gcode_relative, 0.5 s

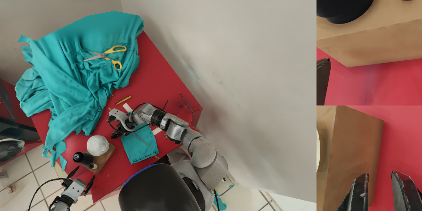R 286 72 27, 9 82 -57, 39 -55 -74, 14. L 215 240 39, 49 -67 -56, -87 -36 -32, 65. Camera 81 -29 855, 25 -16 -96, -55 -83 0

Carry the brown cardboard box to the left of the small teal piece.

T1 G91 G1 X-0.3 Y-0.6 Z-0.1 A-0.4 B-0.1 C-0.2 S14.4
T2 G91 G1 X0.1 Y0.1 Z0.2 A-0.1 B-0.2 C0.0 S64.5
